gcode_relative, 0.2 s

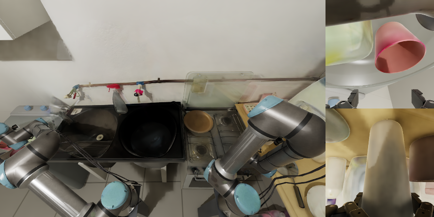R 372 -651 200, 36 -89 -27, 93 38 -1, 77. L 375 1262 133, 28 70 -65, -85 50 17, 88. Camera -106 58 970, 66 4 -75, 3 -100 -2

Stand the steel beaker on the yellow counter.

T1 G91 G1 X0.1 Y-0.5 Z-0.1 A0.1 B-0.2 C0.1 S87.6
